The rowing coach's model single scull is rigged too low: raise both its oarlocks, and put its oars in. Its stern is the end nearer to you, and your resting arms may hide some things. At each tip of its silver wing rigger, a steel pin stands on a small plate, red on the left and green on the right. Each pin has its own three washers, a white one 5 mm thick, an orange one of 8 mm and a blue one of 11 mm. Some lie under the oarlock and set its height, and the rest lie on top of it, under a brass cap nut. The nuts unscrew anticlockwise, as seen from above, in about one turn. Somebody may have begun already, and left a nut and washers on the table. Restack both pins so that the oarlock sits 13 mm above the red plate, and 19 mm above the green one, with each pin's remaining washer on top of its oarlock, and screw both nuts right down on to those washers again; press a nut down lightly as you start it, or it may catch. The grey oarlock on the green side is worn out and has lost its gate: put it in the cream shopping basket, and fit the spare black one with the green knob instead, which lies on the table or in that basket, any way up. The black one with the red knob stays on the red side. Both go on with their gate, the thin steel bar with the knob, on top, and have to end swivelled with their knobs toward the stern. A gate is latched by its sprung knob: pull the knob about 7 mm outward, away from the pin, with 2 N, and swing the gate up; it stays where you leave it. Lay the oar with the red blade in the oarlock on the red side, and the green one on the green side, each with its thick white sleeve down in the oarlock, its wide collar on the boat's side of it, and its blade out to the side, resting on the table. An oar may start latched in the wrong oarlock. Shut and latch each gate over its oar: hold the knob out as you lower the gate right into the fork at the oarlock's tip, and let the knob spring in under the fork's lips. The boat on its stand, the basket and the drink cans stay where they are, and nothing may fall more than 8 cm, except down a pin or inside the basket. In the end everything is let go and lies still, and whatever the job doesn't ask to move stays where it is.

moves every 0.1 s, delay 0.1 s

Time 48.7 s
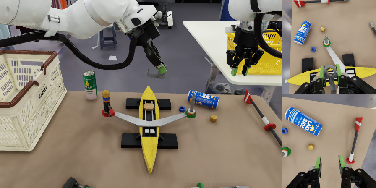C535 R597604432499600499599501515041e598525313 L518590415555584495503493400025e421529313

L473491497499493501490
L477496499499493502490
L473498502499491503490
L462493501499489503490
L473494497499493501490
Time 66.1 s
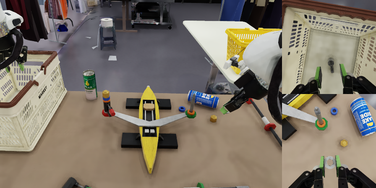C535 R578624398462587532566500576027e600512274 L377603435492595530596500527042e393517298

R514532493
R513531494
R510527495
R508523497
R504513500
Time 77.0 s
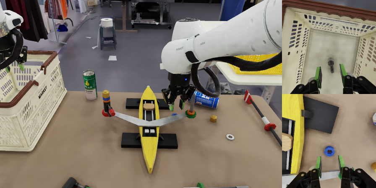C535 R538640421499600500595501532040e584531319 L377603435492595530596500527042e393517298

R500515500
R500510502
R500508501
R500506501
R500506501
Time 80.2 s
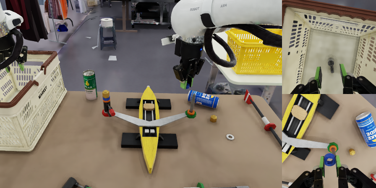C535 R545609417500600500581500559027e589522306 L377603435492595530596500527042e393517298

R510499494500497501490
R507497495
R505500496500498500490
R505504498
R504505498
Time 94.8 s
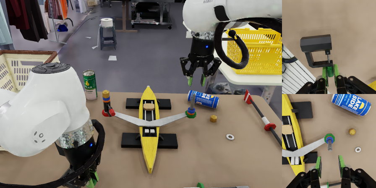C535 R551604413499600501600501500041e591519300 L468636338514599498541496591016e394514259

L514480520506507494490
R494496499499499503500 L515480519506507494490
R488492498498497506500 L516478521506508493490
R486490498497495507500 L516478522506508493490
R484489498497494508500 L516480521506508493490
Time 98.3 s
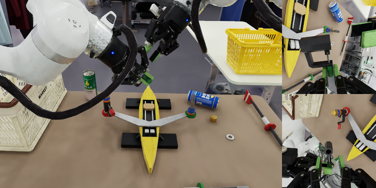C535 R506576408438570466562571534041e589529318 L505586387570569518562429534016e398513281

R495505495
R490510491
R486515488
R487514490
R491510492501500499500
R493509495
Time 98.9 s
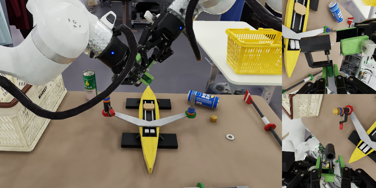C535 R501581403438570465562571534041e588528316 L505586387570569518562429534016e398513281

R494508496
R495508497
R496506497
R498503498
R497504498
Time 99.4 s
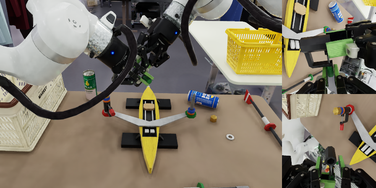C535 R498584401438571465562571534041e587528315 L505586387570569518562429534016e398513281

R497505498
R497505498
R498503499
R498502499
R499502500500500500460
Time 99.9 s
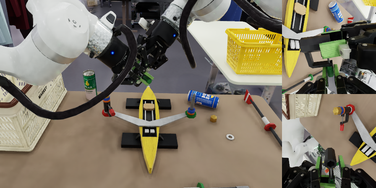C535 R497586401438571465562571534041e587528315 L505586387570569518562429534016e398513281

R499501500500500500460
R500500501501500500462
R500500500501500500472
R499500500501500500475
R500500500500500500475
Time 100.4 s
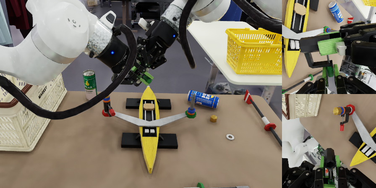C535 R496586401438571466562570534025e587528315 L505586388570569518562429534016e398513280

R500500500500500500475
hold
L501500500500500501516
L501500500500500500516
L501500500500500500516
L500500501500500500507
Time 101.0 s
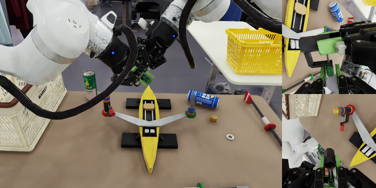C535 R496586401439571466562570535025e587527315 L506586387570570518562429534032e398513280

hold
hold
hold
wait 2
R508503502500505496490 L492492498
R517505504500509493490 L485485496
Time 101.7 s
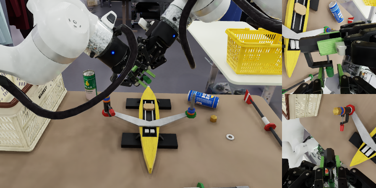C535 R497587401439572466564570532025e587526313 L505585388569570518562429534031e397513279

R526507506501512489490 L477477492
R528508506501513488490 L475477489
R529511507501514487490 L482485488499500504500
R529511506501514487490 L489491487498501508500
R530510507501514487490 L495497486496501514500
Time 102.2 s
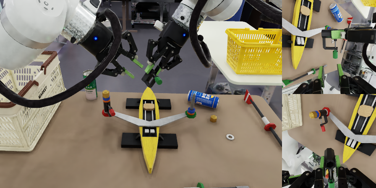C535 R512590404449584480583554514025e589522306 L496576383566573517566433534031e391513273

R529509507501514487490 L496497486495500517500
R529510507501514487490 L497499485495500518500
R529509507501514487490 L499500485495500518500
R530509507501514487490 L499501485495500518500
R530509507501514487490 L498498485495500518500
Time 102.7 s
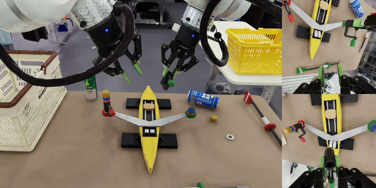C535 R528594408466594492594533491025e590519301 L494576375540591509583460538031e395513273

R529509507501513487490 L499499484495501517500
R529509507501513487490 L499500485495501518500
R530508507501514487490 L500499486496501517500
R527508506501512488490 L500498488497500514500
R517505504501508492490 L500498492498500509500
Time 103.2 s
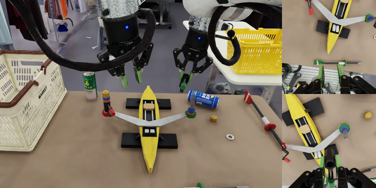C535 R543598411486599498594512467025e590519300 L493576367511599502592489539031e402513279

R513505503501507493490 L499499494498500506500
R514505504501507493490 L500500496499500504500
R513505503500507493490 L501500496499500504500
R509504503500505495490 L501500497
R506504503500502497490 L501499498
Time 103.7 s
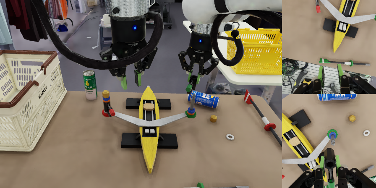C535 R549600412497600500590503456025e590519300 L493576365502600500592498539031e404514282

R504506502 L500499499500501501500
R504507502500501499490 L500499498
R504508502 L501499498
R504507502501501498490 L501500499499500501500
R503505502
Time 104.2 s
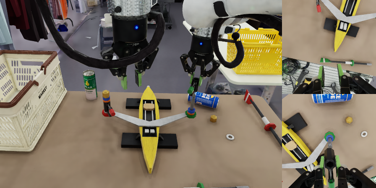C535 R551603412498600499589501454025e590519301 L493576365501600500592499538031e405514282

R501503502
hold
hold
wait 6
R499502498
R499504497501500499490
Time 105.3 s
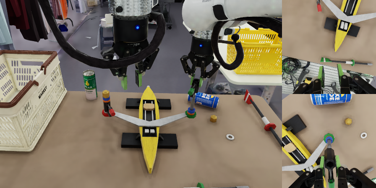C535 R551604413499600500589501454025e590519301 L493576365501600499592500538031e405514283

R499506497
R500507497
R502506496500492500490
R503506496500484500490
R501503496500481501490
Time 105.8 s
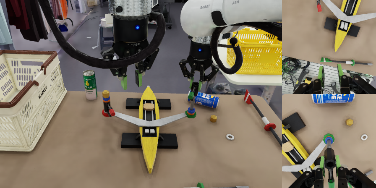C535 R551608411501600501594500465025e590519300 L493576364501600499592500538031e405514283

R500502497500481501490
R501502500500482501490
R503502502500482500490
R501502501500481500490
R497502500500481500490
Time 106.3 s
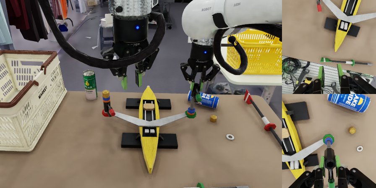C535 R552608412500600501600500499025e590519300 L493576365501600499592500538031e405514283

R499503501500481501490
R502503503499482501490
R501505501499490501490
R500505499
R500507499
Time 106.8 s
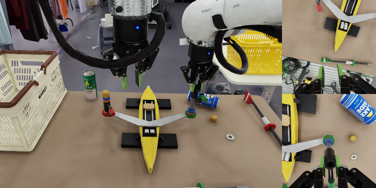C535 R552610413500600500598500522025e590519301 L493576364501600499592500538031e405514283

R500509499
R500511499
R500511499
R500510499
R500510499
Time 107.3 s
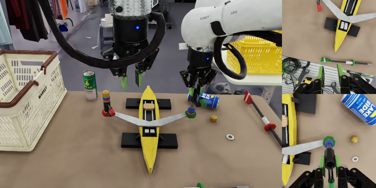C535 R552615413499600501598500522025e590520302 L493576364501600499592500538031e405514283

R500506499
R500507499
R500508499
R500511499
R500511499
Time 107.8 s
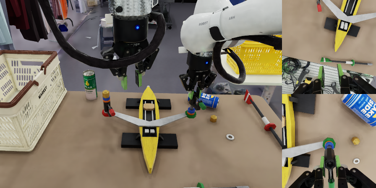C535 R552619413499600500598500522025e590520303 L493576364501600499592500538031e405514283

R500509499
R500508499
R500508499
R500508499
R500508499
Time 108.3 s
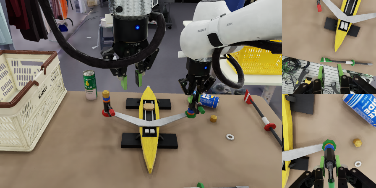C535 R552623413499600500598500522025e590521304 L493576364501600499592500538031e405514283

R500506499
R500503498
hold
hold
hold
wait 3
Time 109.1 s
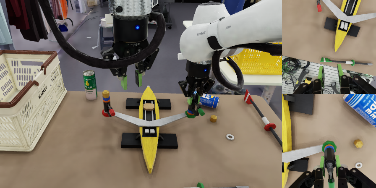C535 R552624413499600501598500522025e590521304 L493576364501600499592500538031e405514283

hold
R500500498500501500516
R500500498500501500516
R500500498500500500516
R500499501500500500509
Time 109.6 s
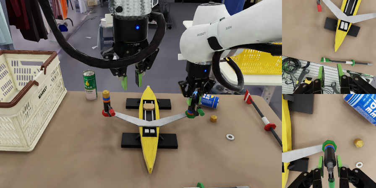C535 R552624412500600501598500521041e590521304 L493576364501600499592500538031e405514283

R501499502
hold
hold
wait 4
R500489500
R500478500
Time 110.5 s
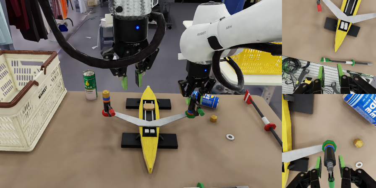C535 R552623413499600501598500521041e590520303 L493576364501600499592500538031e405514283

R501466499
R502463497
R513473492
R524483486
R532494482
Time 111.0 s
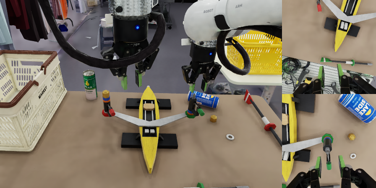C535 R557608410500600500598500521041e592518297 L493576364501600499592500538031e405514283

R531497481500501501500
R528498482
R529503483500501500500
R530508483
R522509487501501500500
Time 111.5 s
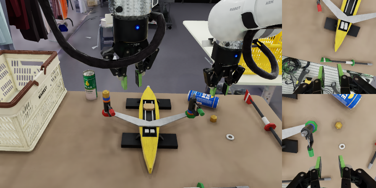C535 R572609401500600499598500520041e596514288 L493576364501600499592500538031e405514283

R518516489
R515523489500501500500
R513523492
R512523495501501501500
R509526495
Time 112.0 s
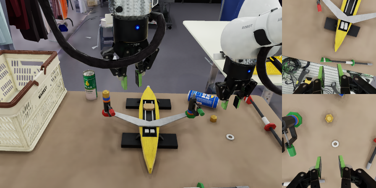C535 R580618397500600499598501518041e597513284 L493576364501600499592500538031e405514283

R512533493501501500500
R508521497
R505514498
R505514497500501500500
R507518496
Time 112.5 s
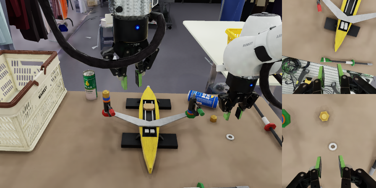C535 R584629394499600499599501517041e597514286 L493576364501600499592500538031e405514283

R505515498
R503509498
R503508498
R503508499
R503508499
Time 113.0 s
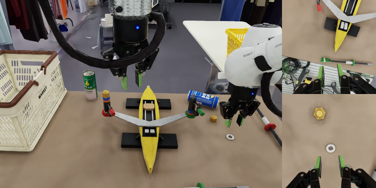C535 R586635393499600499599501516041e598514287 L493576364501600499592500538031e405514283

R503508499
R503507499
R502505500
R501502500
hold
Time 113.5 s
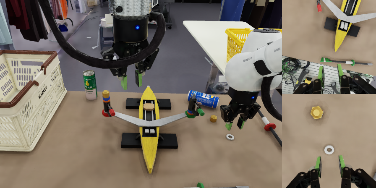C535 R586637393499600500599501516041e598514289 L493576364501600499592500538031e405514283

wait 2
R500509500
R500517499
R500516500
R499511501500501500500
R499508501
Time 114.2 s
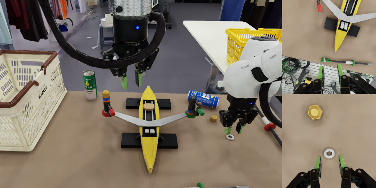C535 R587643392499600500599501516041e597515292 L493576364501600499592500538031e405514283

R499511500
R499511501
R499506500
R499505500
R499506500
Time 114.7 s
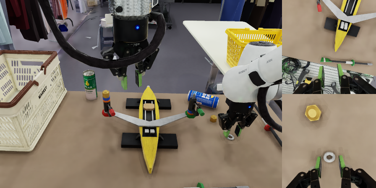C535 R587647392499600499599501516041e597516294 L493576364501600499592500538031e405514283

R499507500
R499505500
R499504500
R499502500500501500460
R499501500500501500460
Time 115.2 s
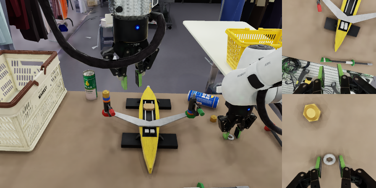C535 R587649392499600499599501515039e597516295 L493576364501600499592500538031e405514283

R499500500500500500462
R499500501500500500472
R499500500500500500474
R499500500500500500474
R499500500500500500474
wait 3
R500490500
R500480500
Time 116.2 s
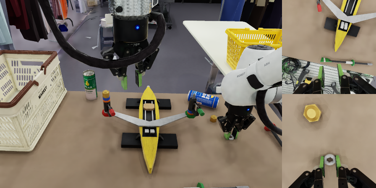C535 R586648393499600500599501515026e597516294 L493576365501600499592500538031e405514283

R497465501
R495459502500502500490
R490453504500503500490
R488450505499503500490
R486447506499503500490
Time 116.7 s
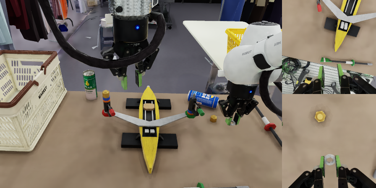C535 R583627395499600500599501512026e597514286 L493576364501600499592500538031e405514283

R486448507499504500490
R486454507500504500490
R484459507499503500490
R480468510499503500490
R475474513499503500490
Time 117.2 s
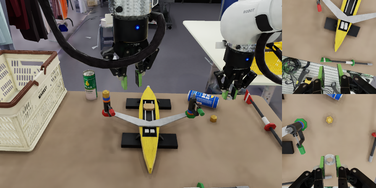C535 R575604399499600500600501505026e596514285 L493576364501600499592500538031e405514283

R471489517500503500490
R470499518
R475503516499502500490
R478506515500502499490
R481508512500502499490
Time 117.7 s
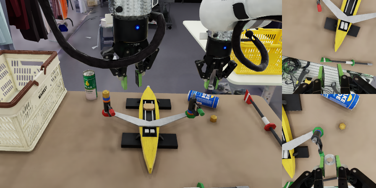C535 R561603408499600500600501501026e593516293 L493576365501600499592500538031e405514283

R481510510
R485508510500501500490
R493503507
R496504504
R496506502
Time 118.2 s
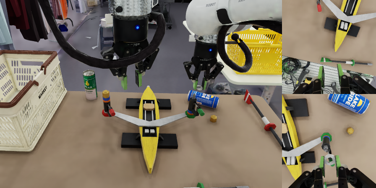C535 R554607411499600500600501499026e591519300 L493576365501600499592500538031e405514283

R495508503500501500490
R496507503
R498505503
R497505503
R496506503
